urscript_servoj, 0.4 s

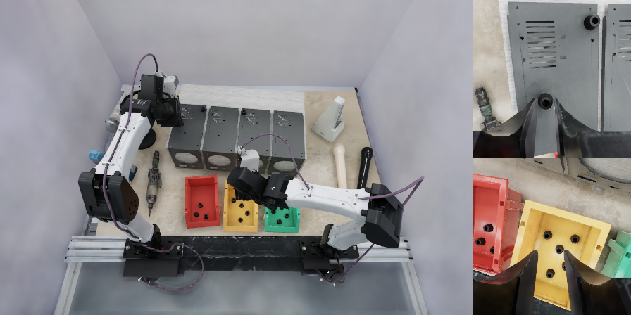R joints 66 82 58 -31 26 46, 184 0 133, 59 29 -75, 27 -95 -15, 31. L joints -7 94 88 -46 9 -7, 402 225 218, 59 -23 -77, -13 -97 19, 17. Camera -143 22 970, 47 -1 -88, 0 -100 1
servoj([1.1528, 1.4393, 1.0115, -0.5444, 0.4540, 0.7947]) # right
rq_move(163) # right
servoj([-0.1266, 1.6346, 1.5379, -0.8112, 0.1513, -0.1258]) # left
rq_move(205) # left

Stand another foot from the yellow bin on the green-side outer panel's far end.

servoj([1.1775, 1.5697, 0.9078, -0.3457, 0.4792, 0.8687]) # right
rq_move(161) # right
servoj([-0.0725, 1.8168, 1.7559, -0.7269, 0.1930, -0.0591]) # left
rq_move(222) # left
